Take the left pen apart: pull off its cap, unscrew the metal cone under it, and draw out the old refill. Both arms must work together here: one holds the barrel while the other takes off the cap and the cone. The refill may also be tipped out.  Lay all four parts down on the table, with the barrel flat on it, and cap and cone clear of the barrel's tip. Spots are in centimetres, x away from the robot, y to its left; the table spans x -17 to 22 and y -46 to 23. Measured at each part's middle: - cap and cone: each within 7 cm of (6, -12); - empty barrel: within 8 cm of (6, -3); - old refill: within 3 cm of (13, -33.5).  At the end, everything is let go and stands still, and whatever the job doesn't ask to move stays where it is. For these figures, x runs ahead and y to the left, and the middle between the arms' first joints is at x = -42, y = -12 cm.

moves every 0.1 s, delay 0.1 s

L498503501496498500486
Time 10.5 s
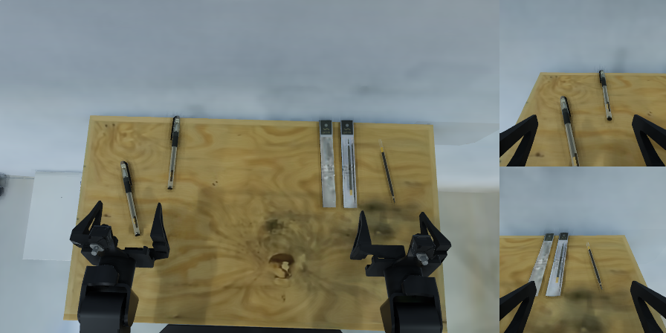C577 R561684270502535594600502497099e568683149 L449683275505533594600498495099e434684155

L494508501492495501486
L492510503490493500469
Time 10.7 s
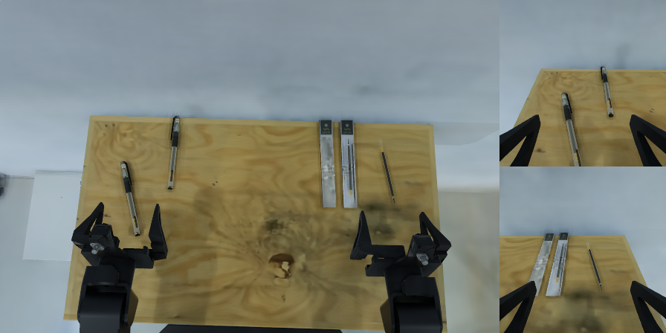C577 R561684270502535594600502497099e568683149 L448685275503537593600499497089e434684155

L494509507488492499478
L494509508487491499465
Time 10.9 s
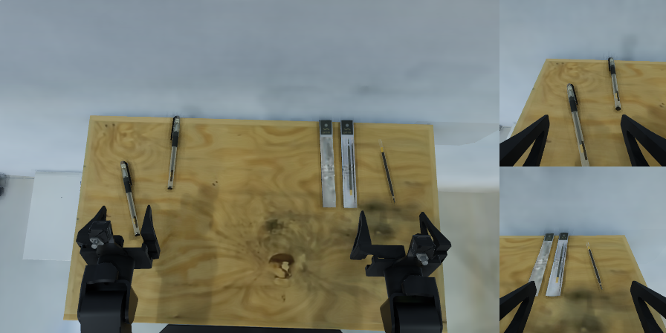C577 R561684270502535594600502497099e568683149 L446687274498545589600500502068e435684157

L496511507488492498478
L499509505492495498488
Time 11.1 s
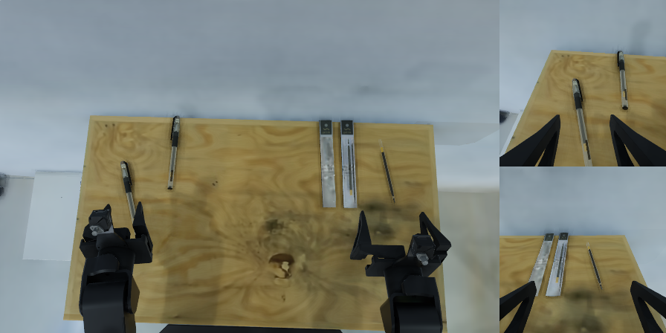C577 R561684270502535594600502497099e568683149 L445689275493553585600501508045e438685160

L499510504493495498492
L496510503492494498492e499499513
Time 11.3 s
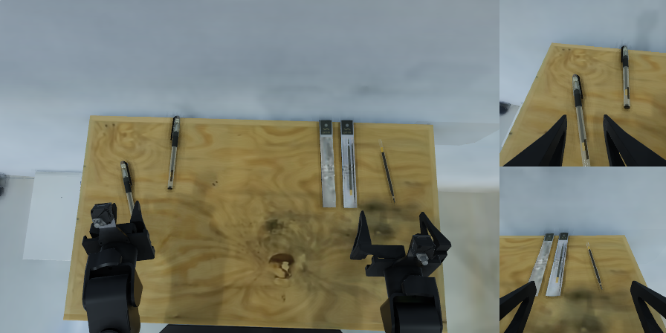C577 R561684270502535594600502497099e568683149 L445690276491557582599500511037e440685162

L498510504492495498495e497499515
L501506505494498499500
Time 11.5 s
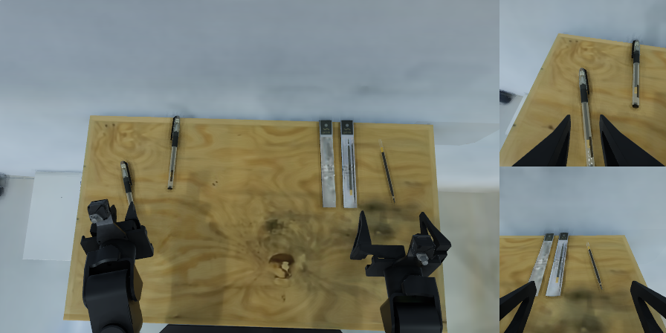C577 R561684270502535594600502497099e568683149 L444692276488562578599499516030e440685164

L499507504494497499500
L497508503493496499500
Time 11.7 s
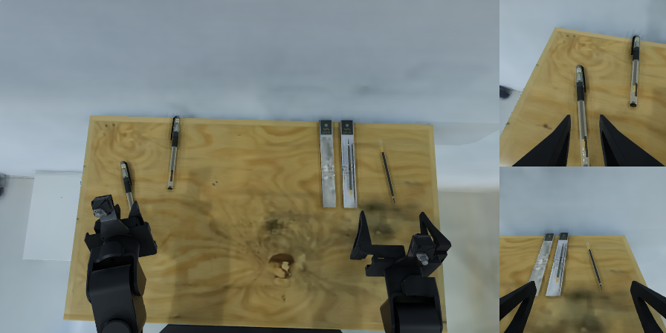C577 R561684270502535594600502497099e568683149 L445694276487565575598499518030e440685166

L497508503493496499500
L499505503496497499500
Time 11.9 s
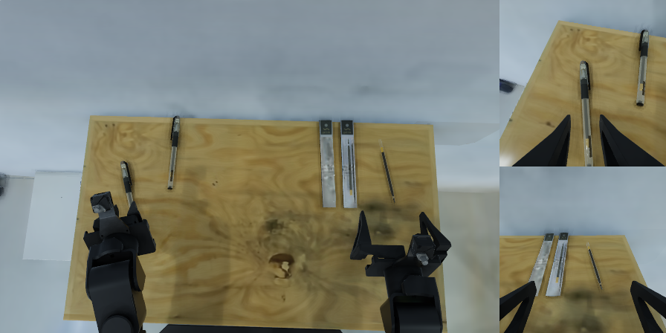C577 R561684270502535594600502497099e568683149 L443695276485568571598501520030e441685168

L502502503e497499506
L501502502e495499504
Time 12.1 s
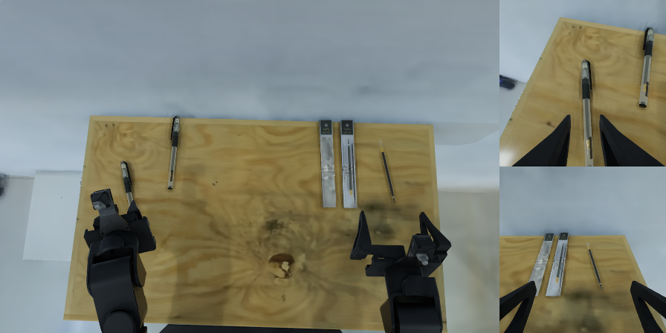C577 R561684270502535594600502497099e568683149 L443695276484570570598500522030e441685169

L501501503
L498501502
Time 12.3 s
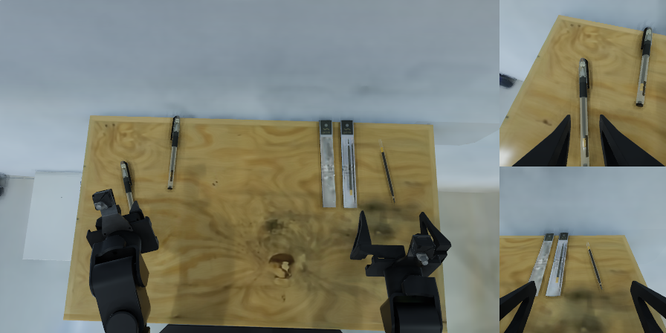C577 R561684270502535594600502497099e568683149 L445696276484570570598500522030e441685169

L497501502
L497501502
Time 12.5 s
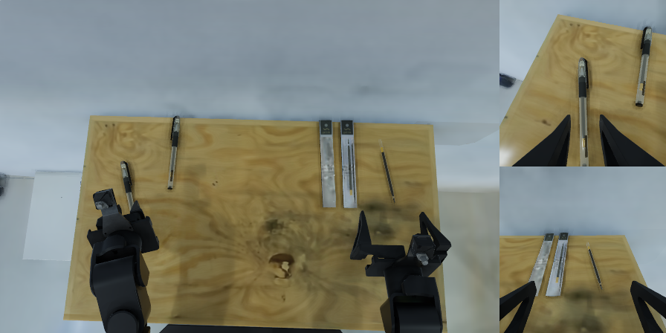C577 R561684270502535594600502497099e568683149 L445696276485570570598499522030e441685169

L497500501
hold
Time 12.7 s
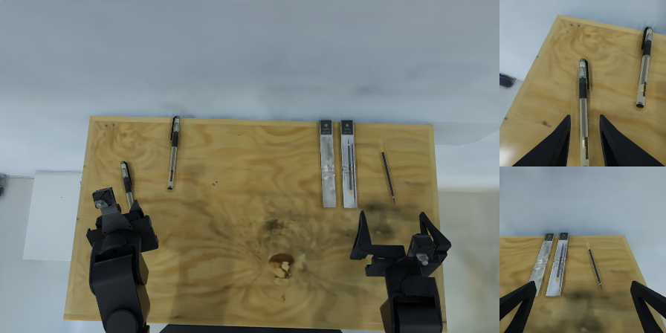C577 R561684270502535594600502497099e568683149 L444696277485570569598500522030e441685169

hold
hold
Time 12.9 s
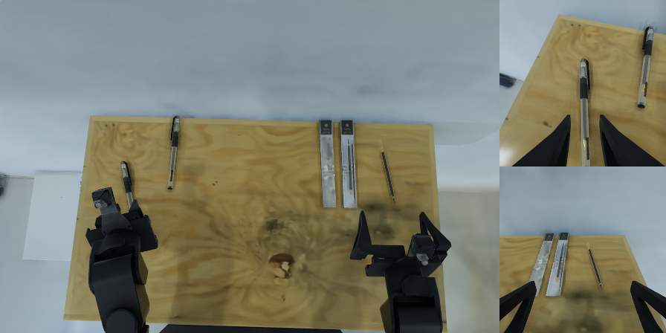C577 R561684270502535594600502497099e568683149 L444696277485570569598500522030e440685170

hold
L500504503
L499507505
L498515507499498500500
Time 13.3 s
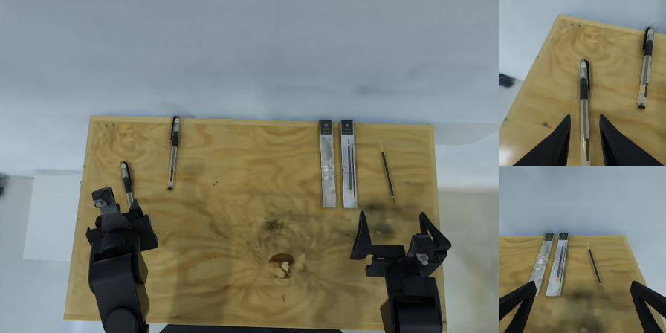C577 R561684270502535594600502497099e568683149 L444697277485570569598499522030e440684170

L497520508499497500500
L500519506
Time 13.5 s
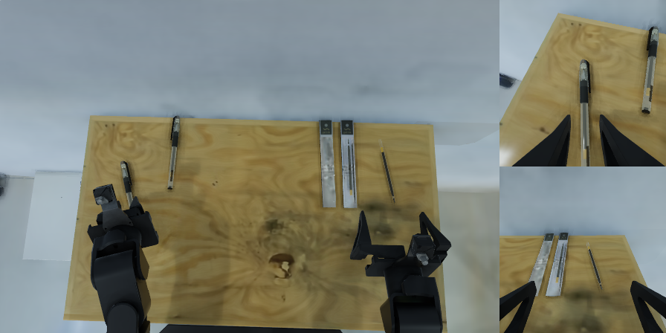C577 R561684270502535594600502497099e568683149 L444699279484570570597500523030e440684171

L501515502e495499502
L501509500e493499500
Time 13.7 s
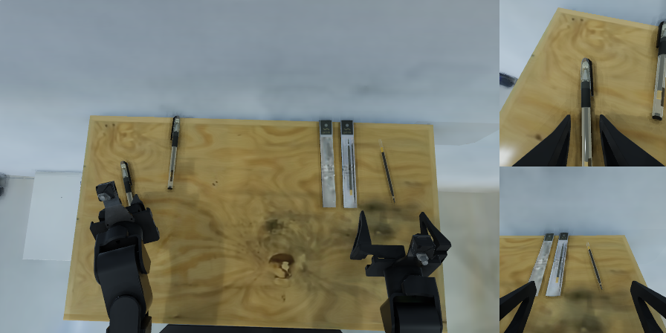C577 R561684270502535594600502497099e568683149 L443702280483571569597500525030e440684172

L502506501
L502505500
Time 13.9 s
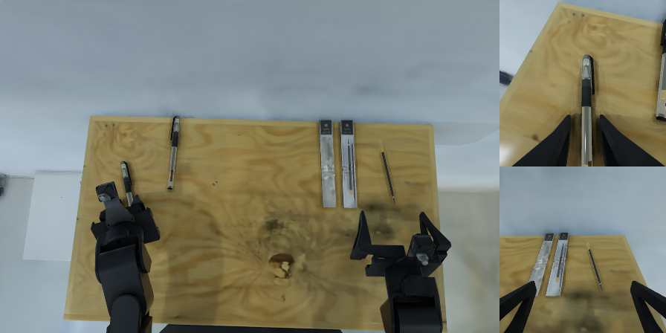C577 R561684270502535594600502497099e568683149 L443703280483571569597499525030e439684172

L502506500
L503506499499500500470
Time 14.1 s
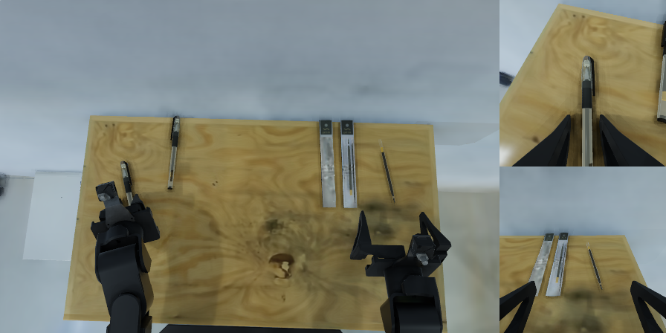C577 R561684270502535594600502497099e568683149 L443703280483570569597499525030e439684172

L503506499499500500470
L503505498499501500483
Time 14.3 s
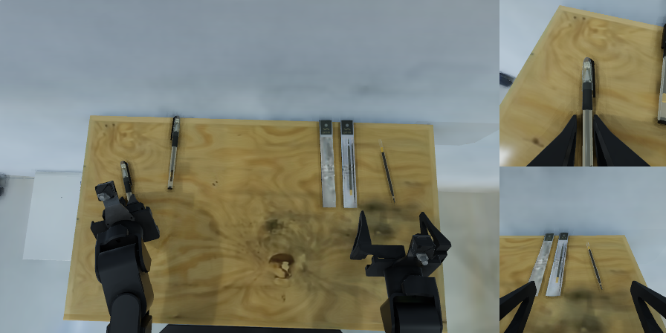C577 R561684270502535594600502497099e568683149 L443703281482570569597499525014e439684172

L504505498499501500491
L503505497499501500491
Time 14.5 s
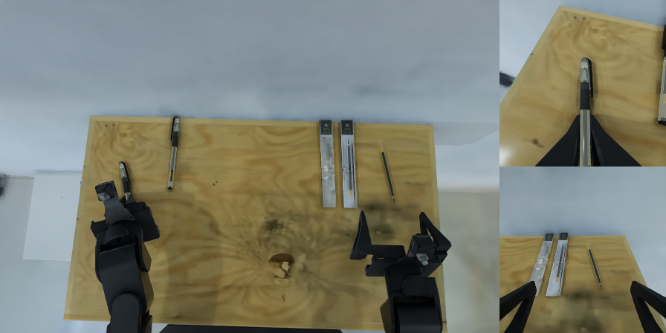C577 R561684270502535594600502497099e568683149 L442703281482570569597499525010e439684172

L503505497499501500491
R494500499499497500500 L503498497
R489499499498494500500 L503490498
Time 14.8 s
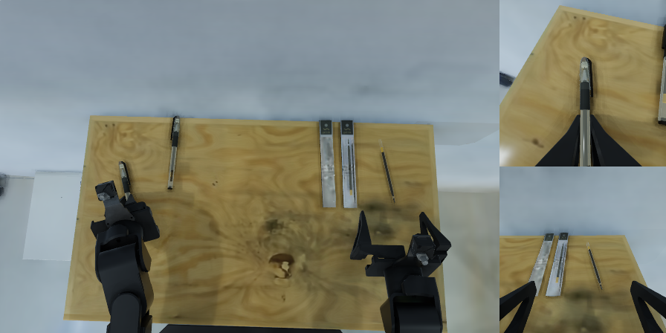C577 R561684270502535593600502497099e568683149 L443703281482570569597499525010e439684172

R483497498498490500491 L503481499499508502491
R479494498498487499491 L501476500500515505491e470494501
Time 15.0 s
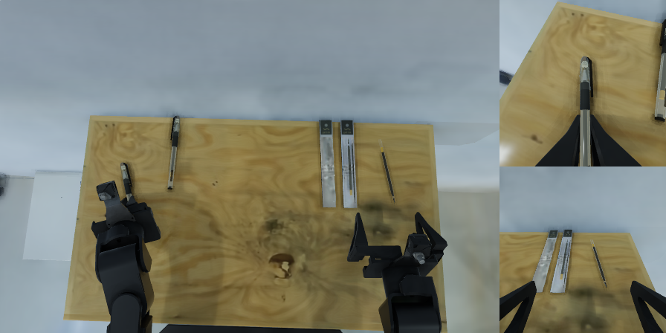C577 R558685270497538593600503502097e569683149 L444703280484572568597500523010e438684173

R478492498498487498489 L495473502503517506491
R477490499498487498495 L494474502504518507491
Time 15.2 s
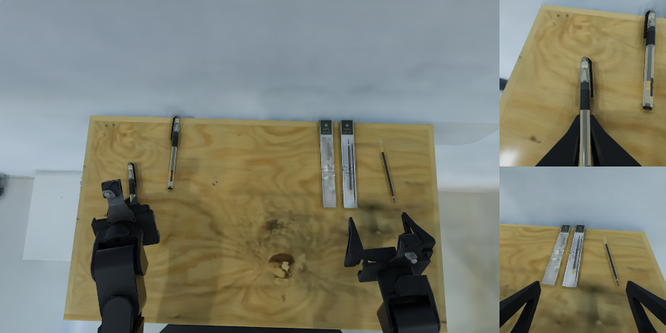C577 R554686269489541591599502511089e571683150 L445701280490573568599503511010e432683173

R476488501499486499491 L499477501503518507491
R477488501500486498495 L501478500503519506491
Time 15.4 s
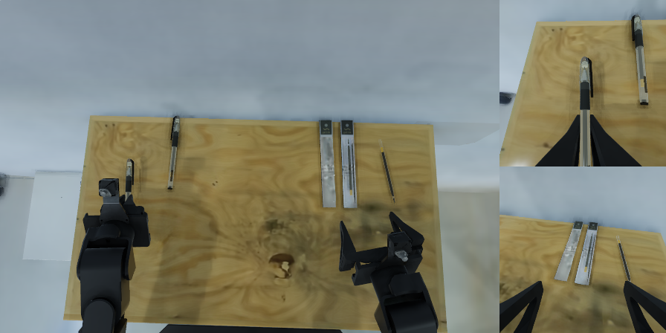C577 R549685268481543588598503520084e574682151 L444697280496572570600507498010e425681173

R479490500499487498491 L502477501504519506491
R477491499498487498495 L500476502504518507491
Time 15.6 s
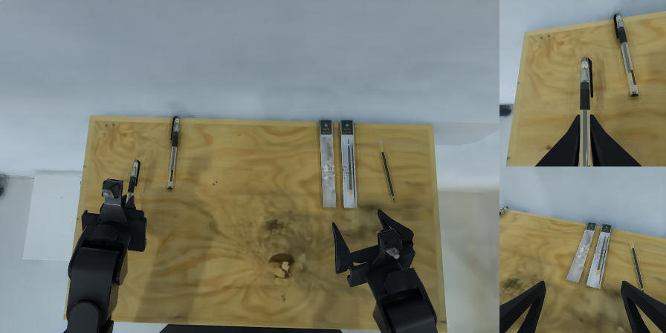C577 R544684268473545585596502529078e576682154 L445696279504572569598510484010e419679173

R477490500499487498491 L504476503505519506491
R477490501499487498495 L505475504506519506491
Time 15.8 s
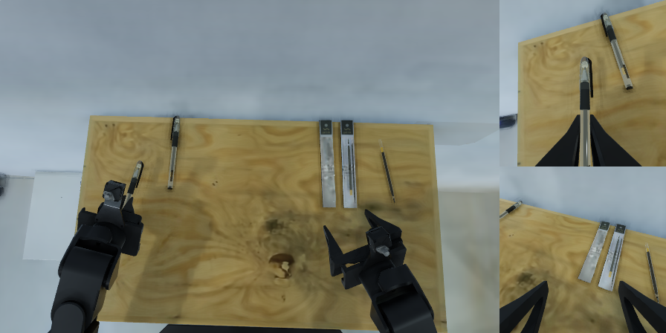C577 R540684268466547581593502537073e578681156 L445694279510572569595514471010e413676174

R478492500499487498491 L507477503505519506491
R478494500499487498494 L508479503506519505491
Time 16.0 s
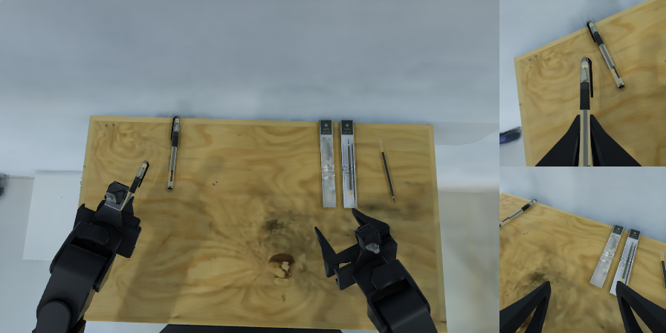C577 R535682267459549577589502545067e579681159 L446691279517571568589518459010e407673176

R479496500498487497491 L510480503506519505491
R479498501497487497495 L509484501505519505491
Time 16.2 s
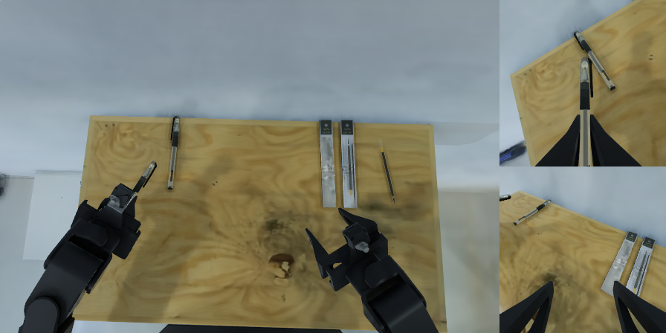C577 R530681267453550573584501553061e581680163 L449688279525569568582521448010e403670178

R480499501497487496491 L511486502506519505491
R480499501498487496494 L509489502506518505491
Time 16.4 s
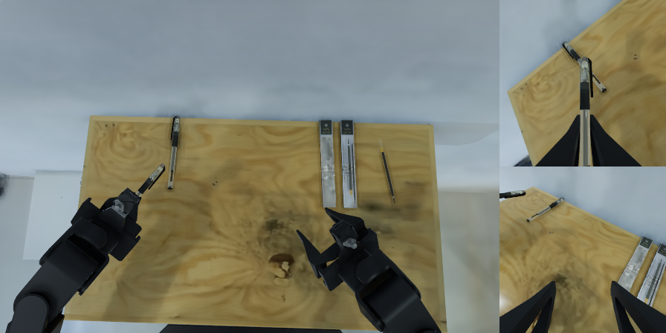C577 R525680267447552567579501561056e582679167 L451686279533568566573526437010e399667180

R480499501498487497491 L509492501505518505491
R480500501497487497495 L510492501505519504491
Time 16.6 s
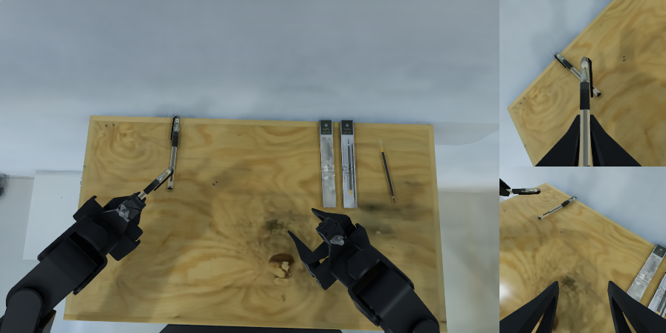C577 R520679266442554561573501568050e583678171 L454685278540567563563530429010e395664182

R480501502497488496492 L510491502505519504491
R480501502498488496495 L509492503505518504491
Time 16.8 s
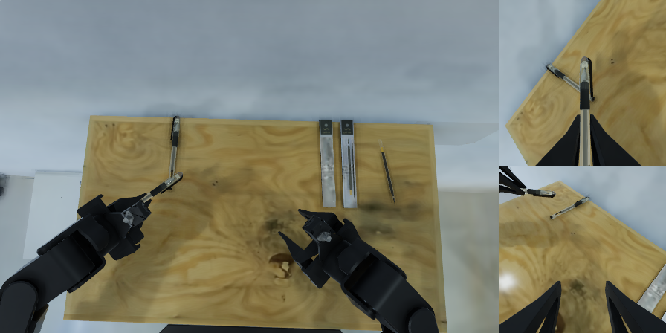C577 R516679266438556555566501575045e583677176 L457684278547565559552533421010e393661185

R479500502498487496492 L509493503506518503491
R478500503498487496495 L509494502506518503491
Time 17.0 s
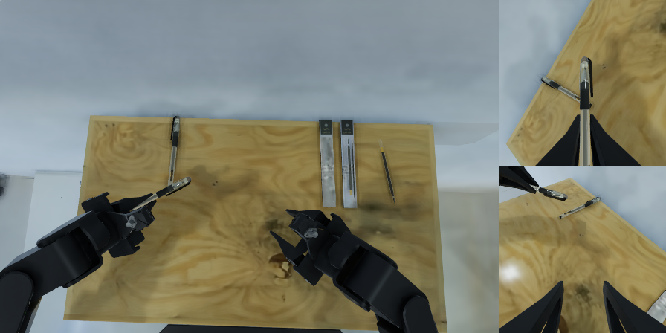C577 R511679266435558548560500580040e583676181 L459682277554564554540537416010e391658188

R478500505498488497500 L508495501506517504491
R478501504498488497500 L509494502506518503491
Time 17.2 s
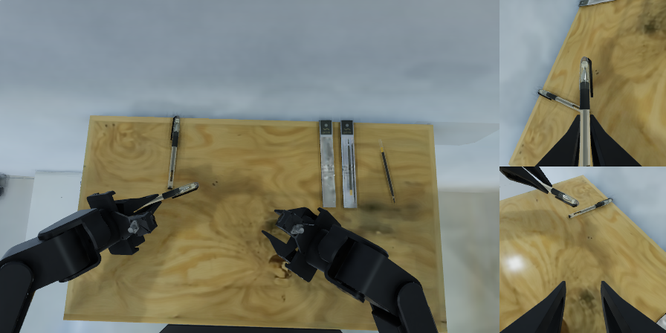C577 R508679266432561542552499585036e583674186 L462682277560563549528541413010e390655191

R475501504498487497500 L511493502506518502491
R472499505498487497500 L509494503506518502491
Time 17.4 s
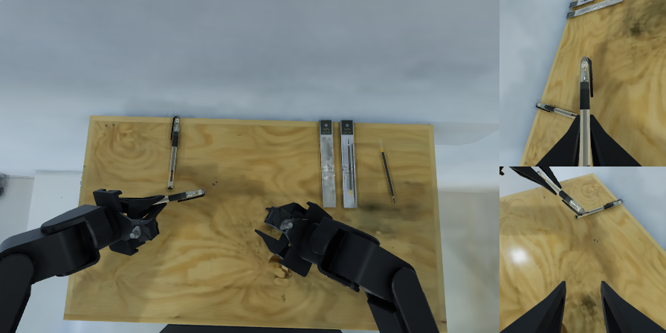C577 R504679267430563535544499590036e582672191 L464682277566561543516544412010e389653195

R473499507498490497500 L510494501506518501491
R474500507499492498500 L509495501506517501491
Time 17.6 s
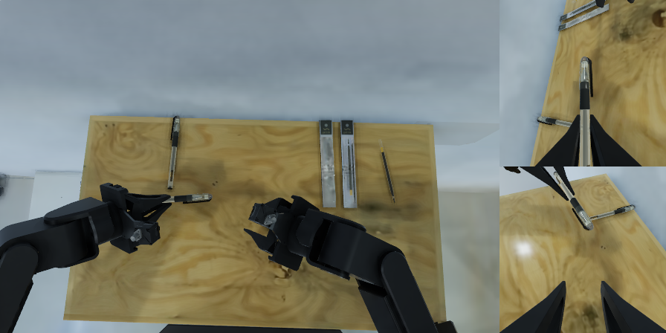C577 R499679268429565529537499593036e580670197 L467681276571560536504548412010e389650199

R482501503499495500500 L505496501504511501491
R484501504 L505496501503511501491
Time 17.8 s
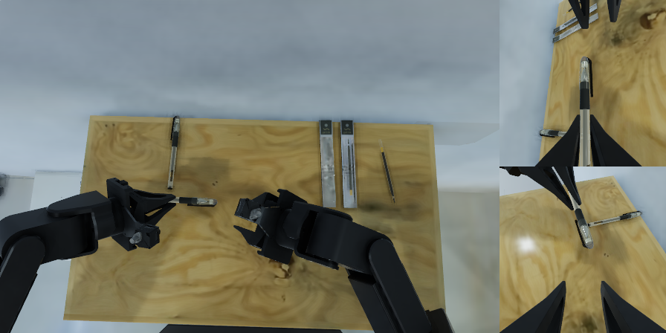C577 R495679269429566525532499595036e578669201 L469680276575559531495551414010e389647202

R485501504 L507496499504513500491
R483499504 L506495502504511501491
